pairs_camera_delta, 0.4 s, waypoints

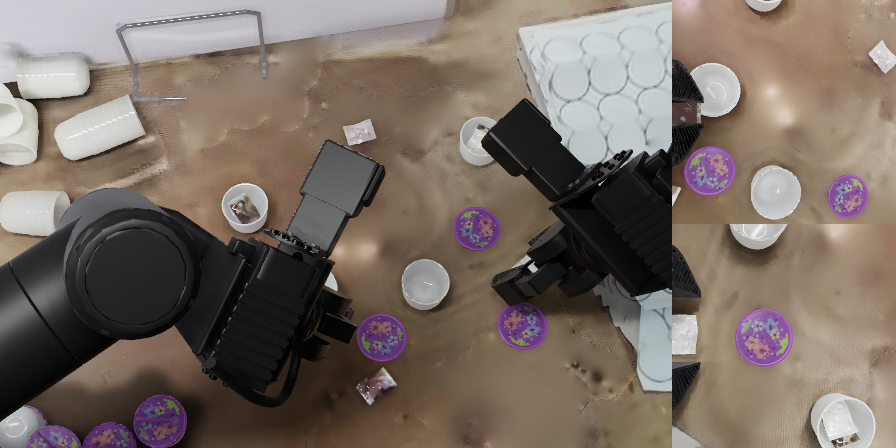R 188 38 858, -18 20 96, 72 -65 27, 49. L -14 76 795, 15 9 98, 89 43 -18, 17. Camera 828, 0 -39 -92

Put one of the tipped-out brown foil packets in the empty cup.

R: position x=+0 y=+3 z=+3 rotation rx=-0.2 ry=+0.1 rz=+0.0 grip=+1 | L: position x=-6 y=-14 z=+8 rotation rx=+0.4 ry=-1.8 rz=-4.1 grip=-7
